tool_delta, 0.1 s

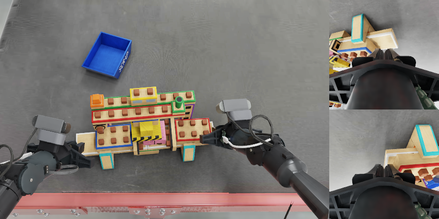R 176 774 342, -23 81 53, -97 -15 -18, 0. L -199 746 282, 26 77 59, -96 12 26, 0. Camera 840, 3 88 47, 100 -3 0

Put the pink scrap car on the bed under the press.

R494512501500498498500 L477493482499486520500
